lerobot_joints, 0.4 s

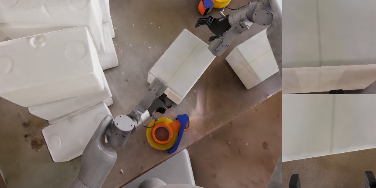R joints 66 42 -62 -48 -13 -48 64, 576 -285 111, 22 44 -87, 61 64 47, 71. L joints -6 13 40 -112 -17 58 -8, 370 -86 80, 43 -64 -63, -76 -63 12, 0. Camera 190 29 997, 22 -4 -98, -19 -98 0
{"right_j1.pos": 66.0, "right_j2.pos": 42.0, "right_j3.pos": -62.0, "right_j4.pos": -48.0, "right_j5.pos": -13.1, "right_j6.pos": -48.0, "right_j7.pos": 64.3, "right_grip.pos": 100, "left_j1.pos": -6.5, "left_j2.pos": 13.3, "left_j3.pos": 39.6, "left_j4.pos": -112.2, "left_j5.pos": -17.1, "left_j6.pos": 57.5, "left_j7.pos": -8.4, "left_grip.pos": 0}

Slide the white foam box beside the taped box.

{"right_j1.pos": 71.1, "right_j2.pos": 51.2, "right_j3.pos": -64.9, "right_j4.pos": -77.3, "right_j5.pos": -9.1, "right_j6.pos": -28.3, "right_j7.pos": 69.0, "right_grip.pos": 100, "left_j1.pos": 3.7, "left_j2.pos": 22.9, "left_j3.pos": 29.5, "left_j4.pos": -123.9, "left_j5.pos": -29.2, "left_j6.pos": 48.5, "left_j7.pos": -22.1, "left_grip.pos": 0}
